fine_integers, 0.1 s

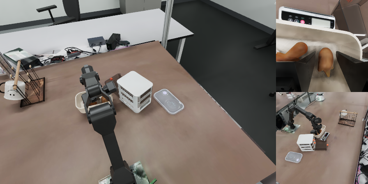R 481 -33 62, 32 -22 -92, -1 -97 23, 45. Camera -120 -1 736, 62 -26 -74, -39 -92 0
48079,-3258,6229,28719,474,4747,4495

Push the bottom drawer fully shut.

48041,-3194,6680,28721,474,4729,4584
